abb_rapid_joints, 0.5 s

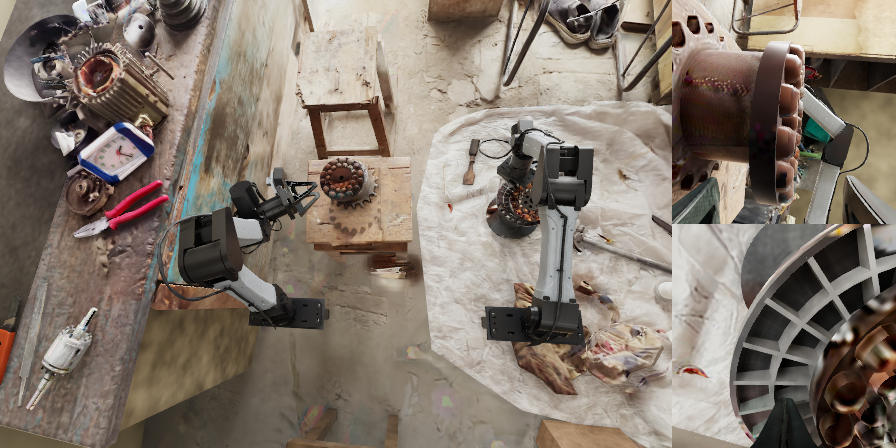R joints -4 168 117 -45 6 43, 447 -360 -207, -12 -10 -99, -72 -68 16, 0. L joints 17 104 26 43 76 -57, 323 237 92, 47 -87 -15, 9 -12 99, 61. Camera 2 1 945, 25 19 -95, 5 -98 -18
T_ROB_R: MoveAbsJ [-4.2,167.7,116.5,-45.4,6.2,43.0], vmax, fine, tool0;
T_ROB_R: g_MoveTo 0.0;
T_ROB_L: MoveAbsJ [16.6,104.3,25.9,43.5,75.7,-57.2], vmax, fine, tool0;
T_ROB_L: g_MoveTo 61.5;

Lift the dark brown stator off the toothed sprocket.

T_ROB_R: MoveAbsJ [-5.2,170.8,115.1,-44.4,6.8,42.5], vmax, fine, tool0;
T_ROB_R: g_MoveTo 13.4;
T_ROB_L: g_MoveTo 62.2;
